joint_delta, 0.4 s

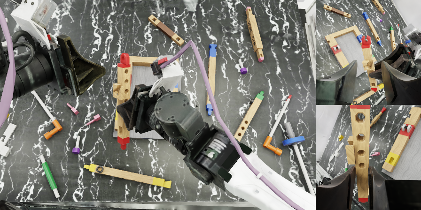R joints 52 80 56 1 4 38, 267 42 224, 63 66 -40, 42 -73 -54, 20. L joints -24 69 77 -31 19 -20, 301 99 343, 66 -64 -39, -48 -76 43, 38. Camera 61 -27 803, 34 0 -94, 4 -100 2

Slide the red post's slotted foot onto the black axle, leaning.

R513497532551511503487 L500500501501502499499
